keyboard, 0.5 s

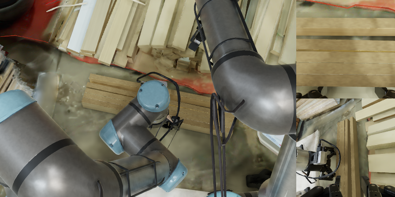R 128 1060 631, -45 77 -45, 18 57 80, 42. L 19 1257 462, 2 99 12, 98 0 -21, 88. Camera 1263, 0 92 40, 100 0 0

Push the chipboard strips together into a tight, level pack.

R> x1 L> d2 r1 w11
